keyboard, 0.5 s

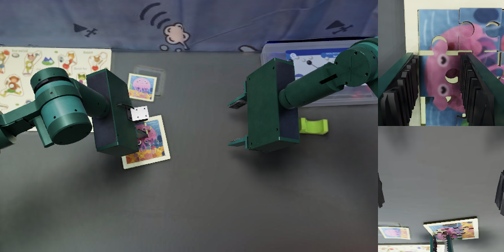R 100 650 197, -41 91 1, -3 0 -100, 80. L -116 689 201, 26 96 6, 22 1 -98, 28. Camera 714, 0 96 28, 100 0 0

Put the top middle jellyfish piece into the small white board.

L> d1 f3 w3 k1 z15
